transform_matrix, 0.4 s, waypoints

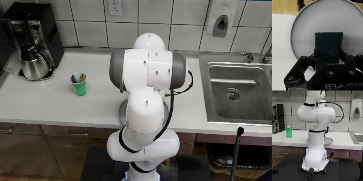R 384 10 57, -3 -1 -100, -13 99 0, 64. Camera -498 -28 1121, 68 7 -73, 10 -100 0
matrix: -0.991 -0.133 -0.029 0.384 -0.133 0.991 -0.007 0.010 0.030 -0.004 -1.000 0.057; gripper: 0.064

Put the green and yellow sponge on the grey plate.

matrix: -0.997 -0.081 -0.010 0.375 -0.081 0.997 -0.004 0.017 0.010 -0.003 -1.000 0.038; gripper: 0.050
